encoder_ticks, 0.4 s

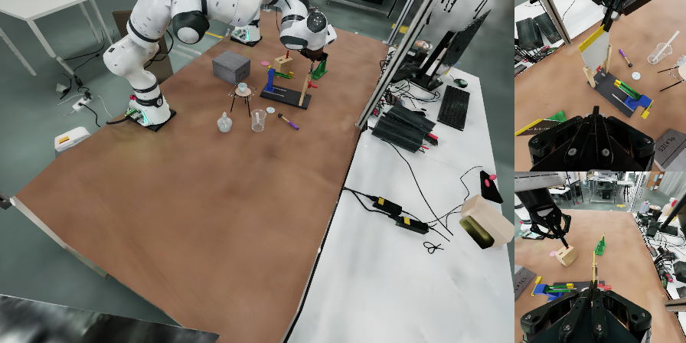R joints 6 43 35 -77 21 132 -78, 629 -4 284, -7 69 -72, 99 11 0, 4. L joints 12 3 -50 -132 1 159 5, 494 149 254, 32 -29 -90, -67 -74 -1, 0. Camera 860 -1147 876, -22 54 -81, 89 46 7
2112,2536,2446,1177,2290,3546,1157,4,2180,2082,1483,546,2062,3859,2107,0

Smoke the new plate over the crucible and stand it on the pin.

2107,2556,2450,1150,2293,3580,1128,0,2180,2082,1483,546,2062,3859,2107,0
